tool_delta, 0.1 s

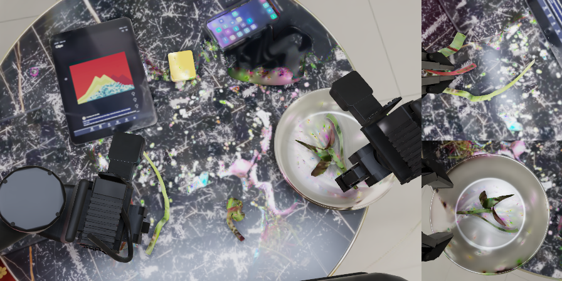R 259 799 184, 0 100 1, 85 0 53, 71. L -142 838 92, 0 100 1, 98 0 -17, 10. Camera 892, 0 96 29, 100 0 0

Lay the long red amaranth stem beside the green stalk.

R500500500500500500501 L499507504500499482495
